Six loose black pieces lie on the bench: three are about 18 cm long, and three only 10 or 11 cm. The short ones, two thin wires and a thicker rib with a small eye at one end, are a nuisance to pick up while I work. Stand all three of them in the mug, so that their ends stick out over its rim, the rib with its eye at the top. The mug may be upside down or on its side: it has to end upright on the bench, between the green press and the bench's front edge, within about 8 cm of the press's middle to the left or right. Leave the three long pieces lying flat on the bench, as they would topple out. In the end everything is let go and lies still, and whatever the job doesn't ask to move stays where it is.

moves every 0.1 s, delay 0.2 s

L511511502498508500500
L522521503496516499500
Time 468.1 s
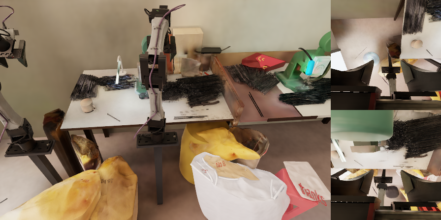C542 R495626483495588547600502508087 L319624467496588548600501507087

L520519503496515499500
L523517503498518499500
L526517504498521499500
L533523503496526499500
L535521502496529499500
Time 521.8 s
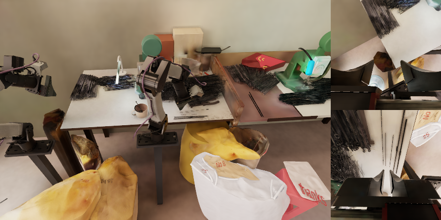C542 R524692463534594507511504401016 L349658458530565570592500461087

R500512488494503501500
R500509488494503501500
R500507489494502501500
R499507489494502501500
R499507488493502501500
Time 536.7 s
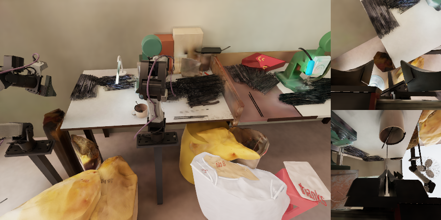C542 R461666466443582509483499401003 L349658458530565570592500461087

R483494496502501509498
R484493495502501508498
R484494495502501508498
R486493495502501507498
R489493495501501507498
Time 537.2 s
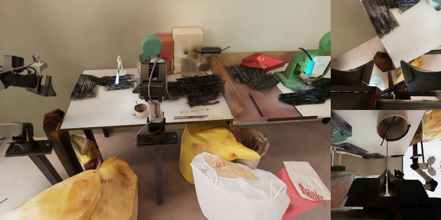C542 R456666466439578511482499402003 L349658458530565570592500461087

R492493495501501506498
R493494494501500505498
R494494493501500505498
R494494493501500504498
R494494492500500504498
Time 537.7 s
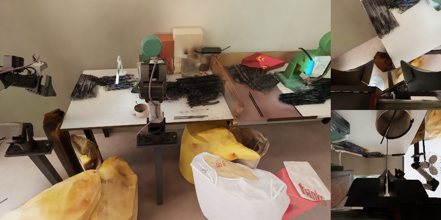C542 R455666467438577512481499402003 L349658458530565570592500461087

R494495492500500504498
R494495492500499504498
R494495492500499504498
R494495492501499504498
R494495492501499504498
R494495492500499504498
R494495492500499504498
R494495492500499504498
R494495492501499504498
R494495492501499504498
R495495493500499504498
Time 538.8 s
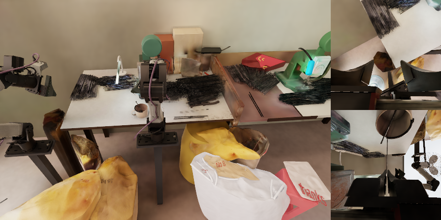C542 R455666467437577512480499402003 L349658458530565570592500461087

R495496495500499503498
R496496495500500503498
R496496495500500503498
R496496495500500503498
R496496495
R496496495
R496497495
R497497496
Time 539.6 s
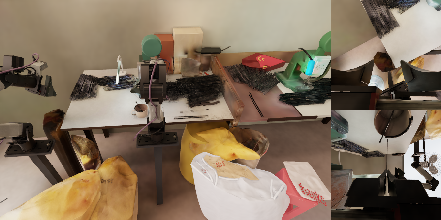C542 R455666466436576512480499402003 L349658458530565570592500461087

R498498497
R498499498
R499499498
R499511500
R499522501
R501530501
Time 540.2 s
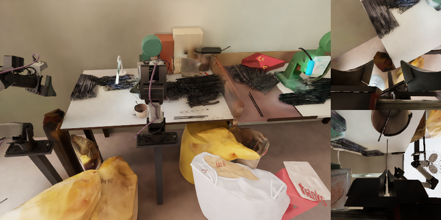C542 R454666465435575512481499402003 L349658458530565570592500461087

R503529503
R504523504
R504518505
R505515505503499501498
R505514504
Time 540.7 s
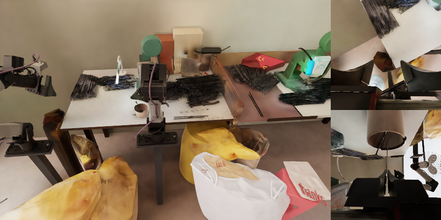C542 R454676464435575510480497402003 L349658458530565570592500461087

R505513503
R503509502
R503509501
R504509501
R504511500
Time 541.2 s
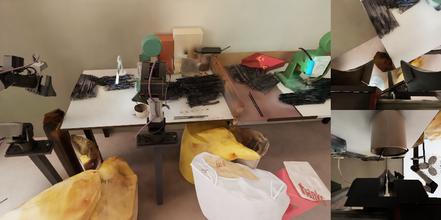C542 R455680465435575511481498402003 L349658458530565570592500461087

R504510500
R503507500
R503505500
R502503500
R502504500
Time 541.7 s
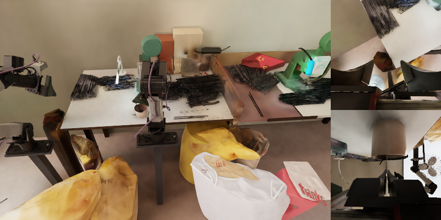C542 R456682465435575511481498402003 L349658458530565570592500461087

R502503500
R502503499
R502503499
R502503499
R502503499
R502503499
R502503499
R501502499
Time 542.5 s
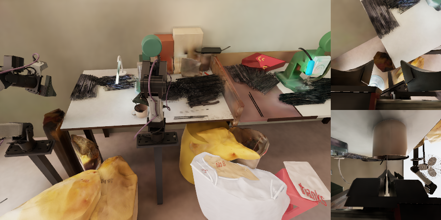C542 R456682465434575512481499402003 L349658458530565570592500461087

hold
hold
hold
R502502499499502500498
R505504499498503500498
R505504499498503500514
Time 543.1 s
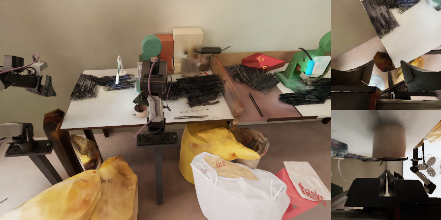C542 R456683465434574511481498402003 L349658458530565570592500461087

R503501500499502500511
R501501500499500500509
hold
hold
hold
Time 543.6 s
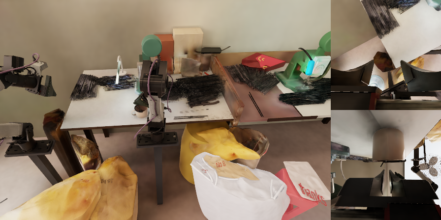C542 R458684464434575511479497402014 L349658458530565570592500461087

R501486503508501499500
R501474506516501498500
R512473511521500492500
R522481515520501487500
R534496518515501481500
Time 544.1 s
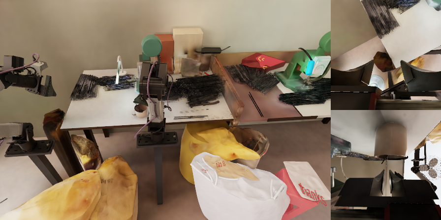C542 R458678466435573521479510403014 L349658458530565570592500461087

R541503521513501476500
R533501518511500480500
R535503515509499479500
R540505515507499477500
R537503514506499479500
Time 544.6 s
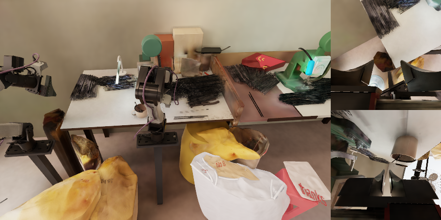C542 R469679471449580533481527406014 L349658458530565570592500461087

R541503513505499477500
R545505510504499476500
R543504509503499478500
R545505507501499477500
R548505505500498476500
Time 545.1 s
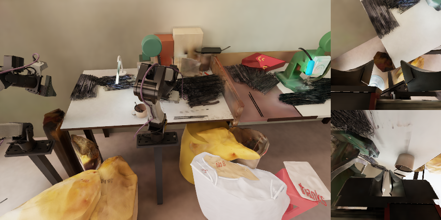C542 R483681475468587538488536408014 L349658458530565570592500461087

R547504504499499477500
R550504502497499476500
R552504499496498476500
R551503498495498477500
R553503494493498477500
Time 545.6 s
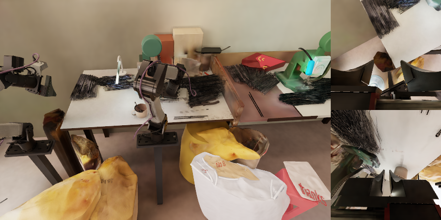C542 R498684475486592537497536407014 L349658458530565570592500461087

R553503492492497477500
R553503490491497478500
R553504486489497479500
R553504484487497480500
R551503484487497480500
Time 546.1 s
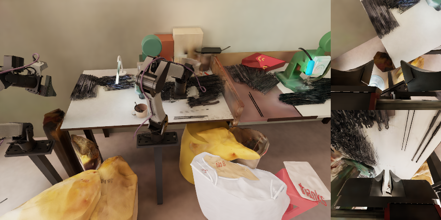C542 R514688472503596529506529404014 L349658458530565570592500461087

R538500488490498484500
R526505490490498490500
R518509492490499494500
R516512493489499496500
R514511494491500496500
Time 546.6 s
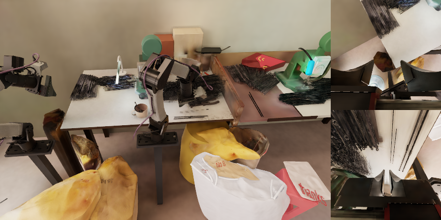C542 R523692467512598517511516402014 L349658458530565570592500461087

R514507496493500495500
R514504497494501495500
R514503498494501495500
R514503498495501495500
R513502498495501495500
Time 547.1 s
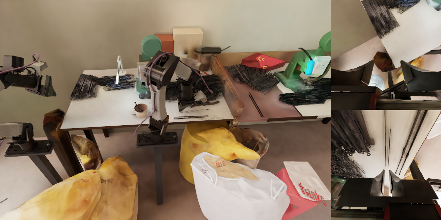C542 R523698465508599509512508401014 L349658458530565570592500461087

R513502498495501496500
R513501499496500495500
R513499500497500495500
R513496501498500494500
R513496501498501494500
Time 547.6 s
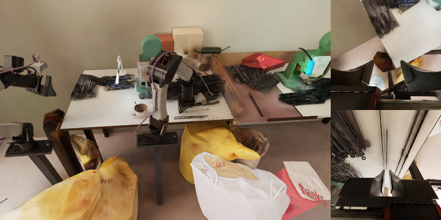C542 R523700464506600505512505401014 L349658458530565570592500461087

R513496501498501494500
R513496501498501494500
R513496501498501494500
R513496501498501494500
R513496501498501494500
R511496501498501495500
R507498499498501496500
R503499498
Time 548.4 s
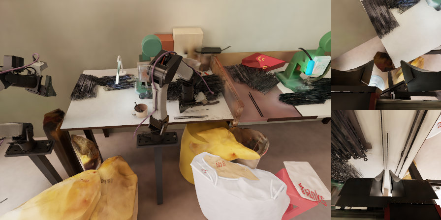C542 R526699465509599505512504401014 L349658458530565570592500461087

R501500498
hold
hold
hold
R499503499498500501500
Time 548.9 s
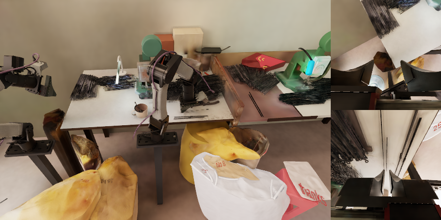C542 R527699464511599504512502401014 L349658458530565570592500461087

R498506498497500502500
R497508497497500502500
R497507497497500502500
R497506497497500502500
R497507497497500502500
R498505498
R498502499
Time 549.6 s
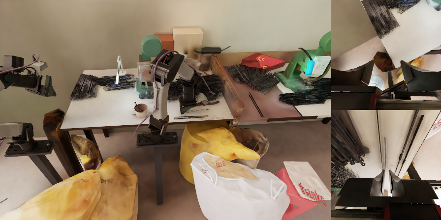C542 R526702463508600500512499401014 L349658458530565570592500461087

R498502499
R498502499
R498502499
R498502499
R499502499
R499502498
R499502498499500501487
R499502499499500501487
R499502498499500501495
R498502499
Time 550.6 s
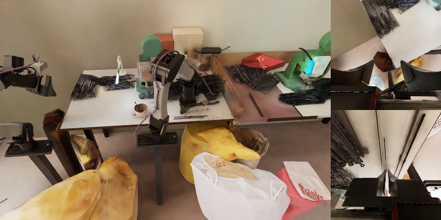C542 R526702463508600499512498401003 L349658458530565570592500461087

R498502499
R498502499
R496480499
R493458500501500502498
R480453500501502506498
R465455499501504510498
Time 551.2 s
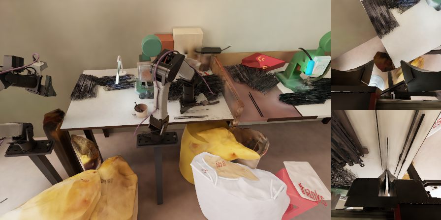C542 R526700464507600498512497401003 L349658458530565570592500461087

R450464496499505516498
R456476494498505515498
R450471496499508518498
R442463499500510520498
R430454502502512523498
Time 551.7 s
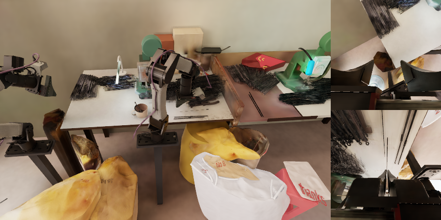C542 R517690464497600496508497400003 L349658458530565570592500461087

R425450501502513526498
R430454498501514526498
R436458497500513525498
R441462497500513523498
R456469497500510518498
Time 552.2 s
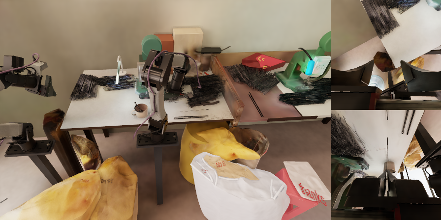C542 R495677466475597500498499400003 L349658458530565570592500461087

R456471496501509518498
R452472496501509519498
R445471495502508521498
R441475492501508523498
R442480491500507524498
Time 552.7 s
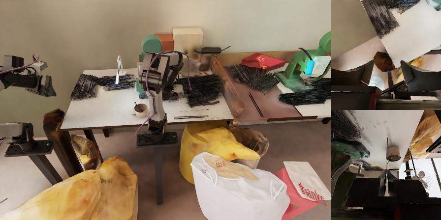C542 R480669468460591506490502401003 L349658458530565570592500461087

R447483493501507523498
R459485498502506519498
R466487500504506517498
R469489501504504515498
R471491499504503514498
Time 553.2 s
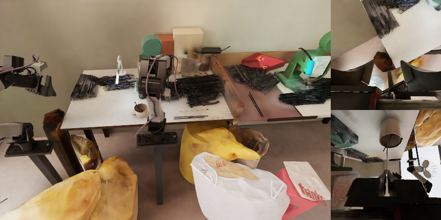C542 R464666465444583507485498401003 L349658458530565570592500461087

R474490500504502513498
R478490500504502512498
R481490499504501511498
R482490498504501511498
R482491497504501511498
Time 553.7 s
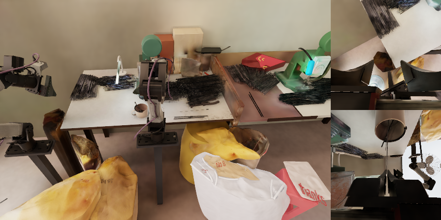C542 R458667465438578509483497401003 L349658458530565570592500461087

R482491497504500511498
R484490497503500510498
R487489498503500509498
R490489497503500508498
R491490496503499507498
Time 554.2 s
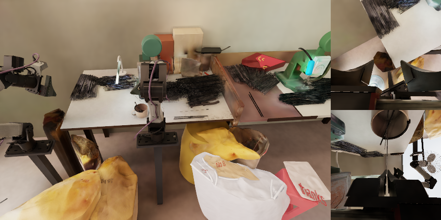C542 R454667466435575510482498402003 L349658458530565570592500461087

R491491495503499507498
R492491495503499507498
R492491495503499507498
R492490495502499506498
R492490495502499506498
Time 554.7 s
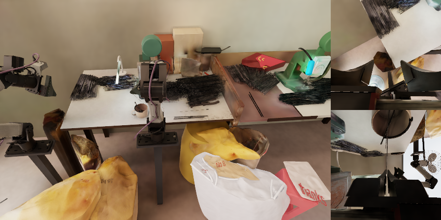C542 R454667466434575511482498402003 L349658458530565570592500461087

R492490495502499506498
R492490494503499506498
R492490495503499506498
R493492495502499506498
R494495496501499505498
R494495496501499505498
R495496496501499505498
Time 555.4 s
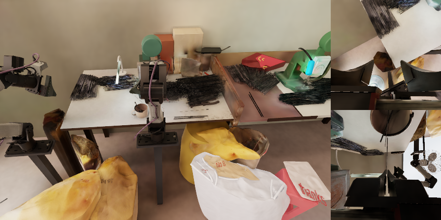C542 R453665465433573512482499402003 L349658458530565570592500461087

R495496496501499505498
R495496496501499504498
R495496497501499504498
R495496497501499504498
R495496497501499504498
R495496497501499504498
R495496497501499504498
R496496497501499504498
R497497498501500503498
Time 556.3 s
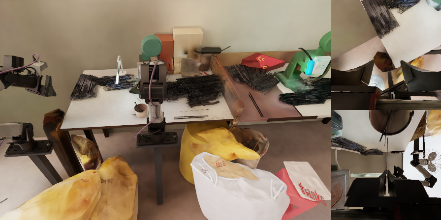C542 R453665465432572511482498402003 L349658458530565570592500461087

R498497499
R499498499
R499498499
R499498499
hold
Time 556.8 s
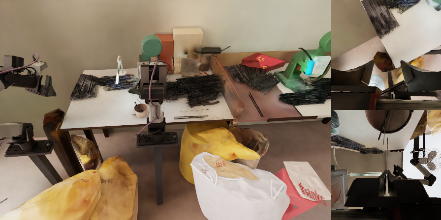C542 R452665465430571511482498402003 L349658458530565570592500461087

hold
R502510498
R505522497
R507530497
R508529501
R508523505504499500498
R507519505504499500498
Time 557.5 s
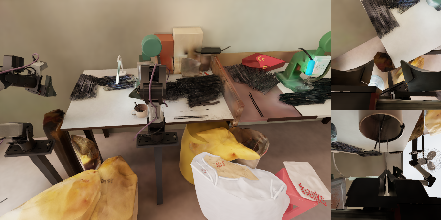C542 R453673462430571510482495402003 L349658458530565570592500461087

R506516504504499500498
R506515503503499500498
R505513503
R505509503
R504508502
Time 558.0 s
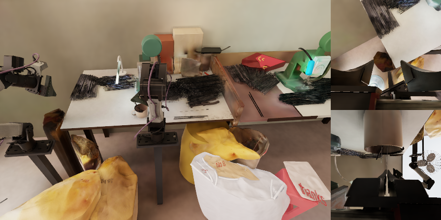C542 R454679462430571511482497402003 L349658458530565570592500461087

R505509501
R505512500
R505511500
R504508501
R503505501
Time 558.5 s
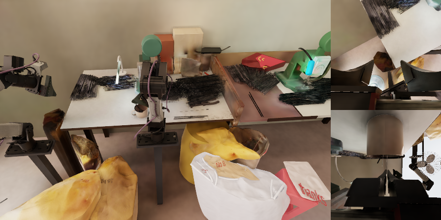C542 R455682463430571511483498402003 L349658458530565570592500461087

R503503501
R503503500
R503503500
R503503500
R503503500
R503503500
R503503500
R502503500
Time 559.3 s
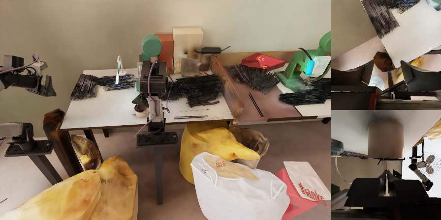C542 R455682463430570512483499401003 L349658458530565570592500461087

hold
hold
hold
hold
R500500499500500500514
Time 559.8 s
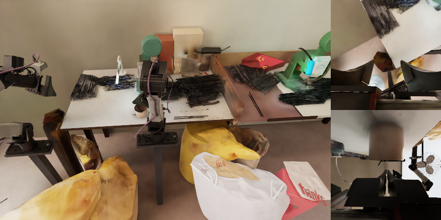C542 R456683463430570511483499401003 L349658458530565570592500461087

R500500499500500500511
R500500499500500500509
hold
hold
hold
R501478500500500498500
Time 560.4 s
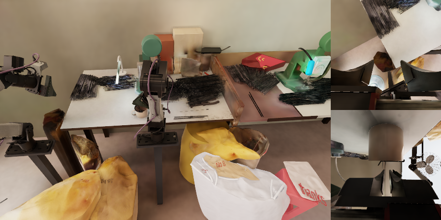C542 R456683463430570511483499401014 L349658458530565570592500461087

R502456499499499495500
R505451498498498487511
R508458494496497480511
R509476483491497475515
R511485479488497472509
R514484480489498470514
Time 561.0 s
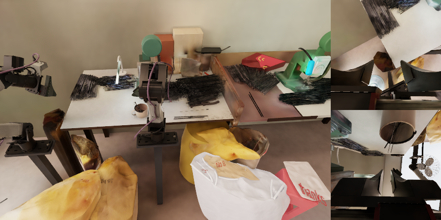C542 R457668466438577513487506401027 L349658458530565570592500461087

R517482483490499468509
R518482483491500468514
R520483483491500467509
R519491485491502475506
R518498488492504482500
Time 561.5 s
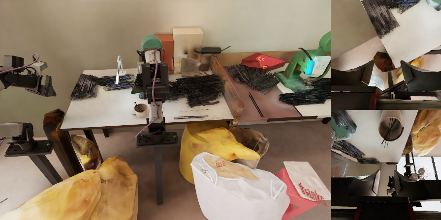C542 R458659462465593506496505400050 L349658458530565570592500461087

R515502490494504488500
R511501493496503491500
R508499495497502492500
R507499496497502493500
R507498496498502494500
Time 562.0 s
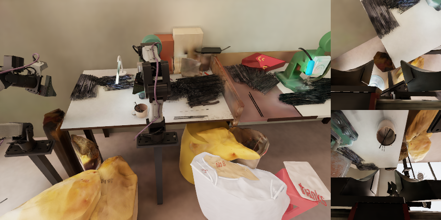C542 R461659461474597502495501400050 L349658458530565570592500461087

R506497496498502494500
R506497496498502494500
R506497497498502494500
R506497497499501494500
R506497497499501494500
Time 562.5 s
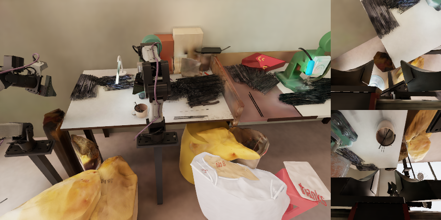C542 R461659460475597501494500400050 L349658458530565570592500461087

R506497497499501494500
R506497497499501495500
R505497497499501495500
R505497497499501495500
R506497497499501494500
R506497497499501494500
R506497497499501494500
R506497497499501494500
R506497497499501495500
R505497497499501496500
R504497497499501496500
R504497498499501496500
R504497498499501496500
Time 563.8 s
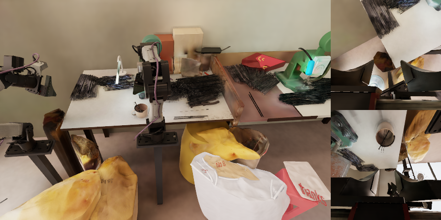C542 R462659460476597501494500400050 L349658458530565570592500461087

R504497498499501496500
R504497498499501497500
R503497498499501497500
R503497499499501497500
R504497499499501497500
